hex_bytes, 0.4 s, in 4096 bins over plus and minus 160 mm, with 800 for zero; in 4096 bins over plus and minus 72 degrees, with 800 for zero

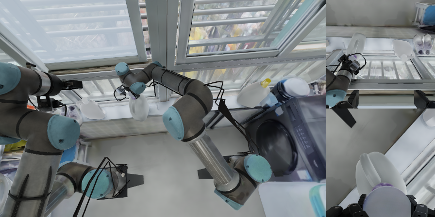R -229 1018 556, 2 100 2, -73 0 68, 67. L -394 566 343, -6 89 45, -99 -1 -11, 88. Camera 1339, -1 92 40, 100 1 0

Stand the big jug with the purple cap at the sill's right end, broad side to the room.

80E7DB73F800800800B0A800800800800800800000
